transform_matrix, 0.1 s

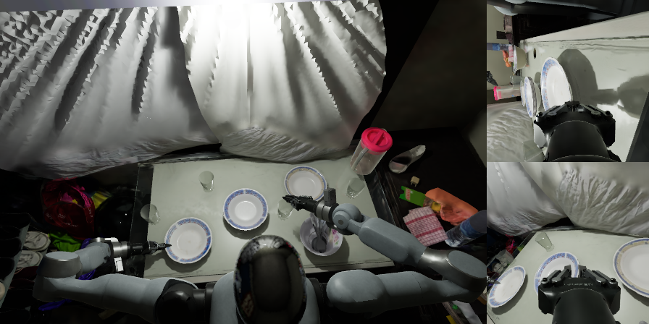R 439 -141 199, 57 60 -56, 44 -80 -41, 16. L 299 379 30, 23 -81 -54, -13 52 -84, 4. Camera -107 46 1352, 54 -1 -84, -4 -100 -1
right matrix: 0.695 0.440 0.568 0.439 0.014 -0.798 0.602 -0.141 0.718 -0.411 -0.561 0.199; gripper: 0.016
left matrix: -0.965 -0.132 0.226 0.299 -0.262 0.519 -0.814 0.379 -0.010 -0.845 -0.535 0.030; gripper: 0.004

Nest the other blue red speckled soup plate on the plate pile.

right matrix: 0.503 0.637 0.584 0.469 0.282 -0.760 0.586 -0.198 0.817 -0.130 -0.562 0.207; gripper: 0.025
left matrix: -0.965 -0.137 0.224 0.296 -0.262 0.515 -0.816 0.379 -0.003 -0.846 -0.533 0.036; gripper: 0.000
